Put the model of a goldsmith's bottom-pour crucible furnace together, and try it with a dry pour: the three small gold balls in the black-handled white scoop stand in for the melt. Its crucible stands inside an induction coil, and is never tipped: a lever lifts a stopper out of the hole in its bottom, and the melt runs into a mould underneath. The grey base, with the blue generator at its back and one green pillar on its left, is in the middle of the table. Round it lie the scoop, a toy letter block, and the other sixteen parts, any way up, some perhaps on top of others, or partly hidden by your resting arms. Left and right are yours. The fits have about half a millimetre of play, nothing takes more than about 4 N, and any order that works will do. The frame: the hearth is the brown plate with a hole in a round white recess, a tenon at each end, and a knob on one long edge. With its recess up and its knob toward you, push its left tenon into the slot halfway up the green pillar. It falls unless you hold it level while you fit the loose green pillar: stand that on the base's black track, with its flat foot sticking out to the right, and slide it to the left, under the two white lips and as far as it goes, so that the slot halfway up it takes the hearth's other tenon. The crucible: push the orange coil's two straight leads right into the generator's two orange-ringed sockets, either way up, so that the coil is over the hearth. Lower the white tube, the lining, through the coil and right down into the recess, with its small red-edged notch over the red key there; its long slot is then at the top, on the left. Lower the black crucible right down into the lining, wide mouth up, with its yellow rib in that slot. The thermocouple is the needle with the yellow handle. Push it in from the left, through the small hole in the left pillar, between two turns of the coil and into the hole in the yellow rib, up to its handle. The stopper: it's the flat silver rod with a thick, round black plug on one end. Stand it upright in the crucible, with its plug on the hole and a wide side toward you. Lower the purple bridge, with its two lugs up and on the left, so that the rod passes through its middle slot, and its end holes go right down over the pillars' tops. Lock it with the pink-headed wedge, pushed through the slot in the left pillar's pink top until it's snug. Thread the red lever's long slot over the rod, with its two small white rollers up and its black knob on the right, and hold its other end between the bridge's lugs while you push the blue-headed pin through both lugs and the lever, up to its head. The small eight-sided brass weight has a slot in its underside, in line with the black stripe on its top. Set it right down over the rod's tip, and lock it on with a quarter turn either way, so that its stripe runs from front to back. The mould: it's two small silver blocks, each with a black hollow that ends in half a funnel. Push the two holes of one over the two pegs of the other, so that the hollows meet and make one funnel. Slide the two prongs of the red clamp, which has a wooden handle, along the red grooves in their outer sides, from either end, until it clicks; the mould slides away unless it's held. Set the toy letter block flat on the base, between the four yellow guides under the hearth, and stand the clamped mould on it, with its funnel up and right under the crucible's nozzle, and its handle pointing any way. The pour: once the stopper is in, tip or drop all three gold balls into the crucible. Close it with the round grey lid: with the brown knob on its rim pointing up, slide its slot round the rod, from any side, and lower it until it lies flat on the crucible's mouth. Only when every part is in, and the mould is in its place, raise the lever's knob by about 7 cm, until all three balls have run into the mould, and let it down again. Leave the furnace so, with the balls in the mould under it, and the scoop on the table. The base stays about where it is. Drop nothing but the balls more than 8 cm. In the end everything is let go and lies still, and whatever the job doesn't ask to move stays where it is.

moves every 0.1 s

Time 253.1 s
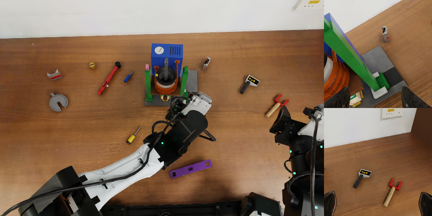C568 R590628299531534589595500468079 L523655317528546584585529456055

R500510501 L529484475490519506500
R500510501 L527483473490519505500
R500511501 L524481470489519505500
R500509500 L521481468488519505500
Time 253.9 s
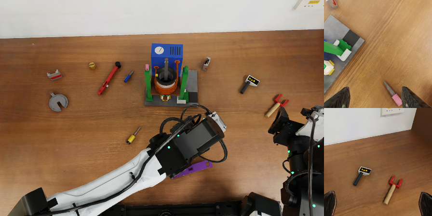C568 R590631299530535589595500468079 L526655293532580551557526422055

L511481475491512499500
L514487477491512499500
L512496473488513503500
L513504467485515506500
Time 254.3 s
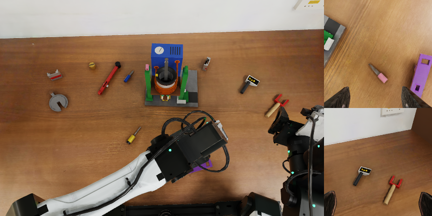C568 R590631299530535589595500468079 L524654283531588537547520414055

L517510467484516507500
L516516469484515508500
L515516472484513507500
L514511478487511504500
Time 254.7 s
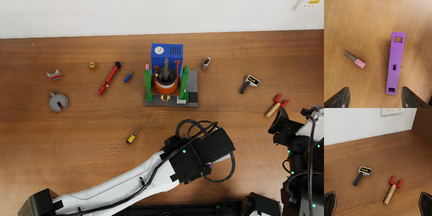C568 R590631299530535589595500468079 L525658273523596518534510407055

L516510485490508501500
L515511490493507500500
L514512493494505500500
L513511495495505501500
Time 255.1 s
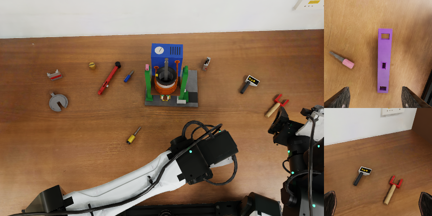C568 R590631299530535589595500468079 L526661270522597512530505405055

L512511496496504501500
L512511497496504500500
L512511499497503499500
L512512500497502499500
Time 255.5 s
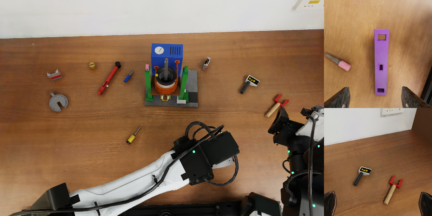C568 R590631299530535589595500468079 L527663269522597510529504404055

L510513500497502500500
L507512499497502500500
L506511498497502500500
L505510498497502501500
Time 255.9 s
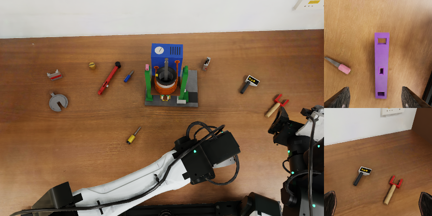C568 R590631299530535589595500468079 L528664270522597510529504404055

L505510498497502501500
L505510498497502501500
L505508498498502500500
L503504499
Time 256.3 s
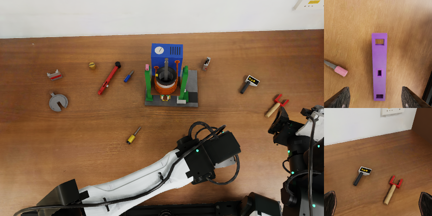C568 R590631299530535589595500468079 L529666269522597508528502404055

L502501499
L500502499
hold
hold
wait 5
